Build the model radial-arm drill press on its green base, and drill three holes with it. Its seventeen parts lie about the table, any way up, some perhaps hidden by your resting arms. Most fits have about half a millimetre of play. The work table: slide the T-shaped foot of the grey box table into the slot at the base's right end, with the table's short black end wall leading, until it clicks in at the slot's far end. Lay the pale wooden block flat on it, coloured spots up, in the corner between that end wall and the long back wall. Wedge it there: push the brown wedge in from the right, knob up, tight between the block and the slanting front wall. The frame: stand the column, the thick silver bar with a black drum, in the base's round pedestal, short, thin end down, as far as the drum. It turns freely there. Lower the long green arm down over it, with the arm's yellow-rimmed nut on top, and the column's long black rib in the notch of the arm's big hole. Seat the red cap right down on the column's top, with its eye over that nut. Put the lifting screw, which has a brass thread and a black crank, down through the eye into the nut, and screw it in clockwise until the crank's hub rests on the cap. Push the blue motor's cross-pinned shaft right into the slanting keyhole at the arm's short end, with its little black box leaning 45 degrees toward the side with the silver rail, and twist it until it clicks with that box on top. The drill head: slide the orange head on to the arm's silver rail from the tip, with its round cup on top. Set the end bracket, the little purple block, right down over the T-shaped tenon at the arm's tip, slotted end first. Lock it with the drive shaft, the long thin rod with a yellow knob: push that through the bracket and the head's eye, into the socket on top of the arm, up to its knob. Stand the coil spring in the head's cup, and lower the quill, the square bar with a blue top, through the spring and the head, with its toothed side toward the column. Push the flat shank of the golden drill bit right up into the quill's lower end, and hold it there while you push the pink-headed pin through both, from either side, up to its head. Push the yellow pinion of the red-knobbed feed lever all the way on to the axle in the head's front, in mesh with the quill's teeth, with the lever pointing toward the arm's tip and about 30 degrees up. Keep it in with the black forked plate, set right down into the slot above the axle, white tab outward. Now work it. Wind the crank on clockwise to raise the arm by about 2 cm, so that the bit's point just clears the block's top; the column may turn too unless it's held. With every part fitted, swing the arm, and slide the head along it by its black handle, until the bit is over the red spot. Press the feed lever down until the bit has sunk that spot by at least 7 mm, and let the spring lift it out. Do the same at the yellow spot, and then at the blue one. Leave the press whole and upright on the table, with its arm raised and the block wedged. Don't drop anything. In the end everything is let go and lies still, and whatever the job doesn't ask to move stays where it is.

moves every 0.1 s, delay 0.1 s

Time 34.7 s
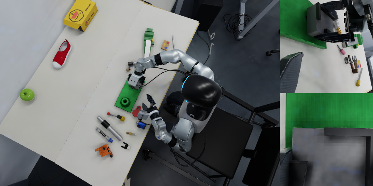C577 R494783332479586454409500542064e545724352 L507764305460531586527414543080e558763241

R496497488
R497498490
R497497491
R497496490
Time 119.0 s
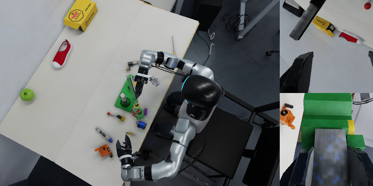C577 R497719300478532408508406466032e542725348 L480748253479540589430558458058e530713218

L504490497505498498500
L508480493509496497500
L512464489515492496500
L513453489518491496500
L514449490520490496500
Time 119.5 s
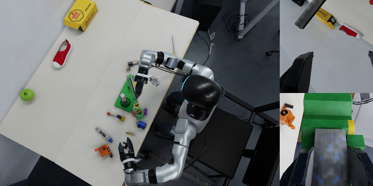C577 R497719300478532408508406466032e542725348 L484740248472529592439568460058e536713215

L514449492520490497500
L515453495520489497500
L515456498520489497500
L518456502520489498500
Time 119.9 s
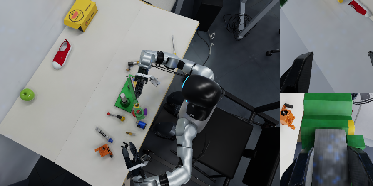C577 R497719300478532408508406466032e542725348 L488724245459509591448579468058e547715212

L520454505519488499500
L525451512514490504500
L528449518510492508500
L526461523499498513500
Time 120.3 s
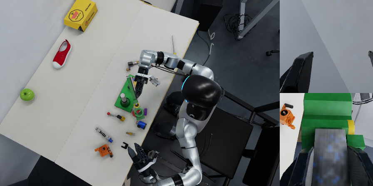C577 R497719300478532408508406466032e542725348 L495709246446492584450583475058e558716212

L521473525491502515500
L514489524484506515500
L511499520482507514500
L507506519481508513500
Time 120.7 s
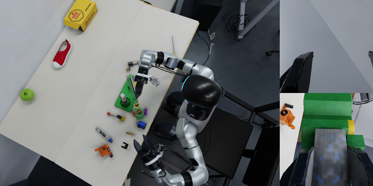C577 R497719300478532408508406466032e542725348 L501703255452494587435569468058e563716212

L507508518481508513500
L505512518481508513500
L504514517481508513500
L502516518481508513500
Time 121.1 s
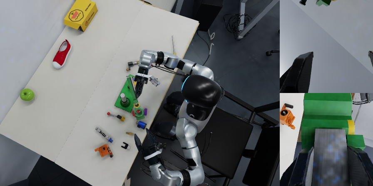C577 R497719300478532408508406466032e542725348 L504707261461507592421550463058e559718212

L502516517481508512500
L500520520481508513500
L499525523482508513500
L497528523483507513500
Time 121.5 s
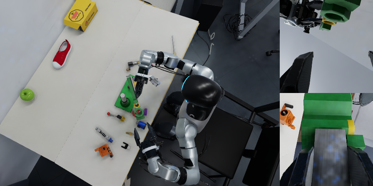C577 R497719300478532408508406466032e542725348 L504713268469521593411529464058e555718211

L496528520485506510500
L496523517488505508500
L498515510492503505500
L498513508494502504500
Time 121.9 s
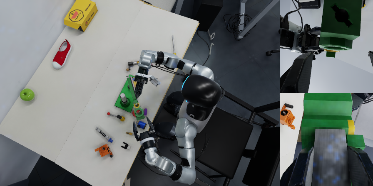C577 R497719300478532408508406466032e542725348 L503721274473531591406514468058e551719211

L498512507494502504500
L498512508494502504500
L498510507495501504500
L498509506496501503500
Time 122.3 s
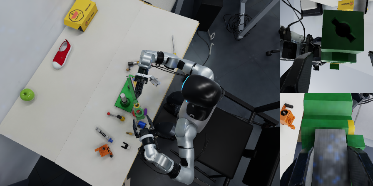C577 R497719300478532408508406466032e542725348 L503724277474535590405508470058e549719212

L499508506496501503500
L499508505495502503500
L499508505496502503500
L499505503497501502500
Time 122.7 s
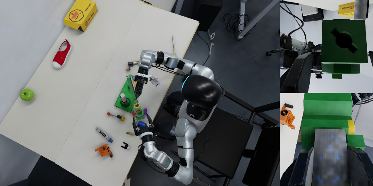C577 R497719300478532408508406466032e542725348 L503726278476538589404504472058e548718212

L499503501
hold
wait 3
L499502503
L498503505
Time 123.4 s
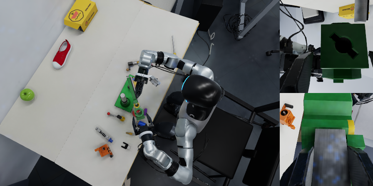C577 R497719300478532408508406466032e542725348 L502727279475539589404502472058e547718212

L499504507
L499504507
L499504508
L499504509
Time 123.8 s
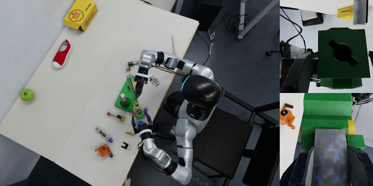C577 R497719300478532408508406466032e542725348 L502729281474540588404501471058e545718212

L499503509
L499503508
L499502505
L499502506
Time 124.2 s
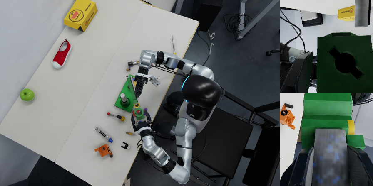C577 R497719300478532408508406466032e542725348 L501730284474540588404501472058e543717213

L499502507
L499502508
L499502506
L499502506
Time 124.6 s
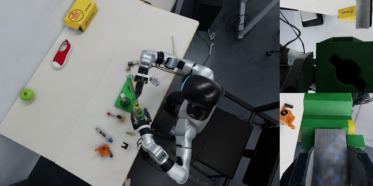C577 R497719300478532408508406466032e542725348 L500731286475540588404501472058e542716213

L499502507
L499502508
L499502507
L500500504
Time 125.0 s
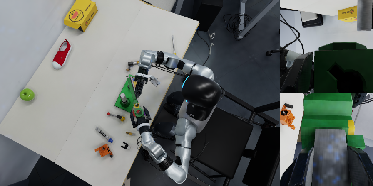C577 R497719300478532408508406466032e542725348 L500732288475540588404501472058e540716213

hold
hold
hold
hold
hold
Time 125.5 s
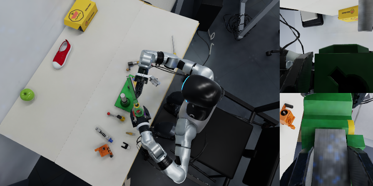C577 R497719300478532408508406466032e542725348 L500732288475540588404502472058e540715213

hold
hold
L499500500500499499460
L499500500500499499460
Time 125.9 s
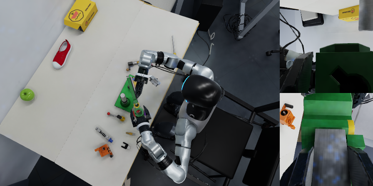C577 R497719300478532408508406466032e542725348 L500732288475539588404502472046e540715213

L500500500500500500460
L501500500500500500460
L500500500500500500460
L500500500500500500460
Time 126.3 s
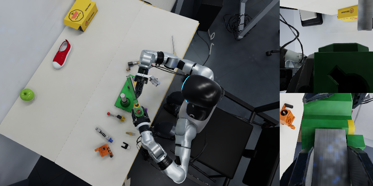C577 R497719300478532408508406466032e542725348 L500732288474539588404502471042e540715213

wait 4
R500502499501500500525
R500503498501500500525
R499503498501500500521
R499505500 L499497501
R499505501 L499497501
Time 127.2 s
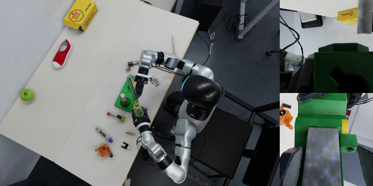C577 R497718299479531407509406467055e542725348 L500733288474541588404503471042e540715213

R500505501 L499498500
R500505501
R499505501
R500503500
